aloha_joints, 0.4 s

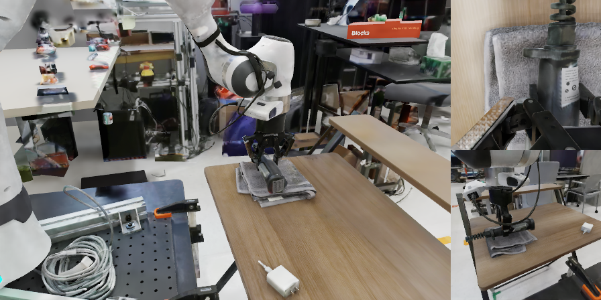R joints 34 38 -8 -108 11 146 107, 562 285 34, -1 5 -100, 100 2 -1, 45. Camera 328 -527 497, 13 89 -44, 99 -14 0
[0.587, 0.666, -0.136, -1.893, 0.192, 2.553, 1.867, 0.50]

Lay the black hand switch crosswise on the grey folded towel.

[0.588, 0.704, -0.139, -1.853, 0.199, 2.563, 1.883, 0.05]
